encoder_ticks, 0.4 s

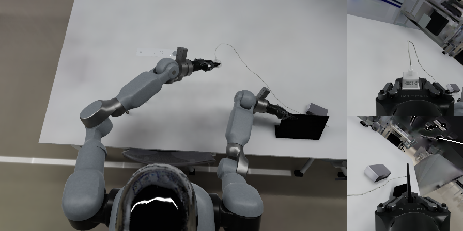R joints -39 83 41 56 11 -36 85, 453 -632 104, -20 -95 -24, -78 0 63, 7. L joints 7 -76 36 -62 -88 30 -1, 679 -209 228, 44 -78 -43, -60 -62 50, 36. Camera 15 -22 1240, 35 1 -94, 5 -100 1
1609,2995,2516,2686,2178,1638,3013,7,2131,1180,2462,1339,1044,2392,2036,36

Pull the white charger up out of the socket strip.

1616,3007,2543,2663,2136,1653,2991,0,2131,1180,2462,1339,1044,2392,2036,0
